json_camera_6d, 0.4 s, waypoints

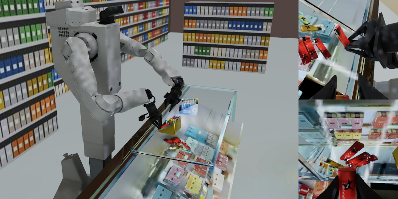R 64 165 1862, 41 91 9, 37 -26 89, 23. L 118 60 1934, -35 78 -52, -88 -47 -11, 29. Camera 891, 0 -94 -34
{"right": {"position": [0.064, 0.165, 1.862], "rotation": [-0.835, 0.329, 0.442, 0.371, -0.258, 0.892], "gripper": 0.023}, "left": {"position": [0.118, 0.060, 1.934], "rotation": [0.327, -0.420, -0.847, -0.878, -0.466, -0.107], "gripper": 0.029}}

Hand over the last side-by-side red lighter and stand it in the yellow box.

{"right": {"position": [0.073, 0.137, 1.870], "rotation": [-0.770, 0.538, 0.342, 0.270, -0.211, 0.939], "gripper": 0.018}, "left": {"position": [0.144, 0.059, 1.901], "rotation": [0.318, -0.407, -0.856, -0.780, -0.626, 0.008], "gripper": 0.031}}
